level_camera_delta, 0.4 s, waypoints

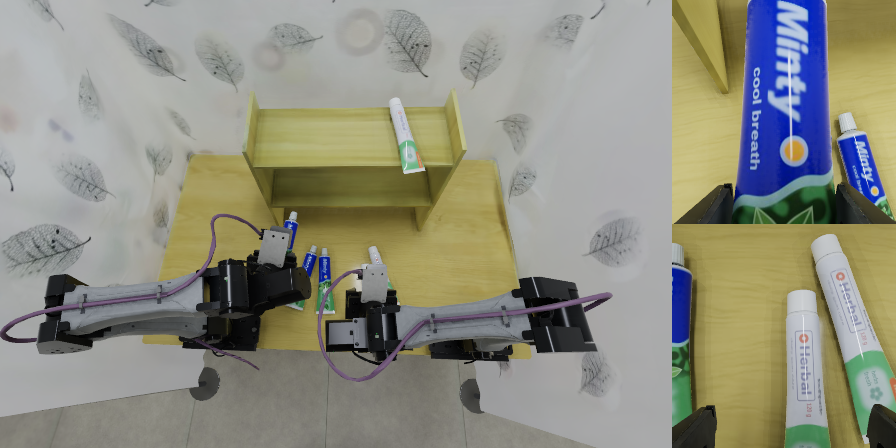R 58 769 159, -4 78 63, 100 4 1, 58. L -136 704 229, 13 72 68, 98 0 -19, 38. Camera 896, -2 92 40, 100 2 0

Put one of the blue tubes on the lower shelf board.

R508537484507500494501 L498484508507498500462
